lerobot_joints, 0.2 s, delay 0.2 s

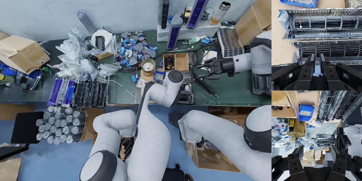R joints -20 -14 -13 -149 44 93 -7, 330 -263 267, -1 86 -50, -100 -1 1, 54. L joints 13 -38 -73 -153 -49 128 -59, 219 -63 156, 0 1 -100, -11 -99 -1, 10. Camera 47 31 939, 22 18 -96, 4 -98 -17
{"right_j1.pos": -20.1, "right_j2.pos": -14.1, "right_j3.pos": -13.2, "right_j4.pos": -148.8, "right_j5.pos": 43.6, "right_j6.pos": 92.8, "right_j7.pos": -6.9, "right_grip.pos": 64, "left_j1.pos": 13.4, "left_j2.pos": -38.0, "left_j3.pos": -73.5, "left_j4.pos": -152.8, "left_j5.pos": -48.7, "left_j6.pos": 128.1, "left_j7.pos": -59.4, "left_grip.pos": 12}

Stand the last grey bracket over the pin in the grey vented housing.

{"right_j1.pos": -20.1, "right_j2.pos": -14.1, "right_j3.pos": -13.2, "right_j4.pos": -148.8, "right_j5.pos": 43.6, "right_j6.pos": 92.8, "right_j7.pos": -6.9, "right_grip.pos": 64, "left_j1.pos": 11.8, "left_j2.pos": -39.1, "left_j3.pos": -72.7, "left_j4.pos": -152.7, "left_j5.pos": -49.3, "left_j6.pos": 127.0, "left_j7.pos": -61.1, "left_grip.pos": 12}
